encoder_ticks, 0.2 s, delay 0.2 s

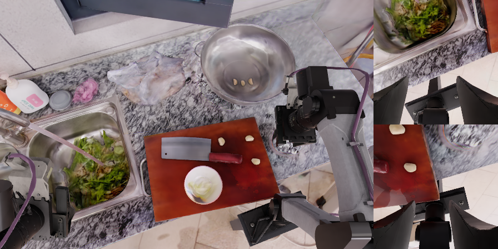R joints -19 70 69 -78 0 1, 176 -371 173, 17 -6 -98, -34 -94 0, 45. L joints -24 60 82 -76 0 1, 188 227 272, 53 -23 -82, -41 -91 -1, 64. Camera 46 -25 859, 37 -13 -92, -34 -94 0
1833,2848,2830,1160,2049,2055,45,1780,2732,2978,1180,2049,2054,64

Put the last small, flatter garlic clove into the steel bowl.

1819,2840,2822,1152,2042,2053,45,1780,2732,2978,1180,2049,2054,64
